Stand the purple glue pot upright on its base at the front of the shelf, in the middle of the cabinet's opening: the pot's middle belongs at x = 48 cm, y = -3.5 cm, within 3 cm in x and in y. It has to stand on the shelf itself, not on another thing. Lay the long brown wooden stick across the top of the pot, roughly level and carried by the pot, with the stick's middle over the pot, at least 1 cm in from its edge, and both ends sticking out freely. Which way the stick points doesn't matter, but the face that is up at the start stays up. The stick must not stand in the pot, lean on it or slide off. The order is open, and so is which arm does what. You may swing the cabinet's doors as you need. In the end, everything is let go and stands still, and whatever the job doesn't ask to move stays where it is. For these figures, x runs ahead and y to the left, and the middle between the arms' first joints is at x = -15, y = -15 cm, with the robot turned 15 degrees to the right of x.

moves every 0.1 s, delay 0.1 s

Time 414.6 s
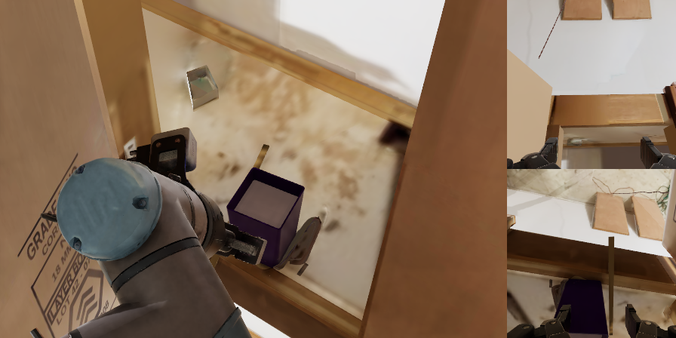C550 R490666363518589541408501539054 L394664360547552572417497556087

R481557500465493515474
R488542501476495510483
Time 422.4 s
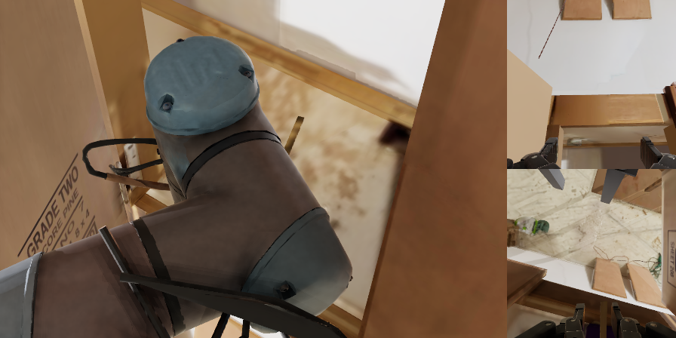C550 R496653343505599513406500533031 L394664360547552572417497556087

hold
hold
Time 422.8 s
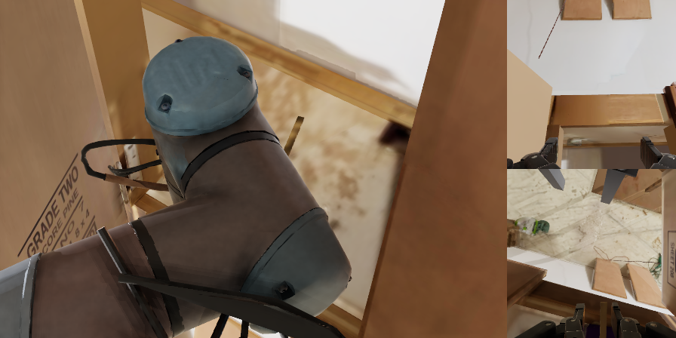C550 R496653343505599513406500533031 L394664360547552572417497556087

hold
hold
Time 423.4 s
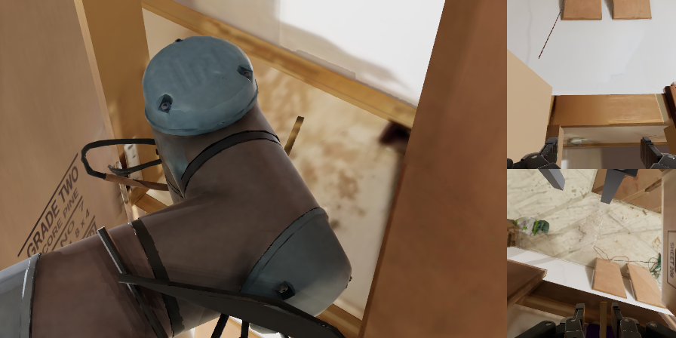C550 R496653343505599513406500533031 L394664360547552572417497556087

hold
hold
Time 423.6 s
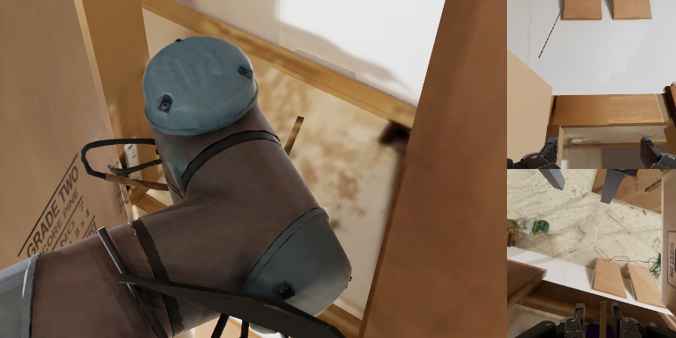C550 R496653343505599513406500533031 L394664360547552572417497556087

done
